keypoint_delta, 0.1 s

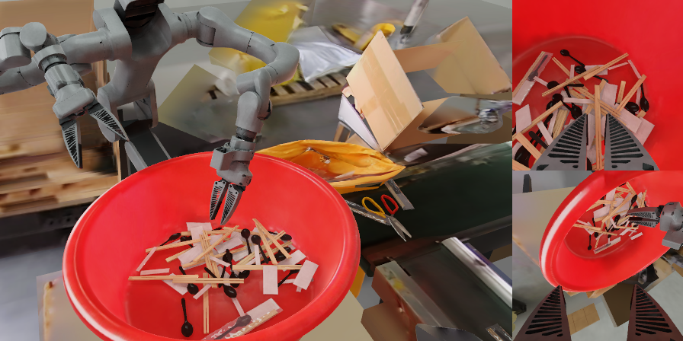R -377 554 892, 52 62 -59, 86 -39 33, 119. L -107 805 935, -31 86 -40, -79 0 62, 31. Camera 927, 0 56 83, 100 0 0

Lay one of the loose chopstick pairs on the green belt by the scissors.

L500500500504500497496500503
